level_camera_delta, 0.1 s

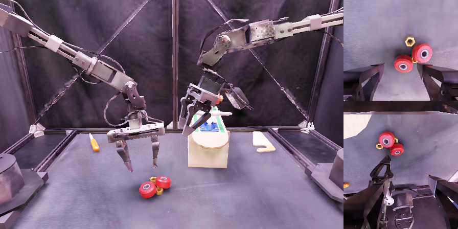R 33 217 502, -38 91 -14, 11 -10 -99, 57. L -81 340 527, 14 98 -13, 99 -14 7, 57. Camera 409, 0 34 94, 100 0 0

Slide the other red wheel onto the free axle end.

R498499499500499501501 L503504467531545488501
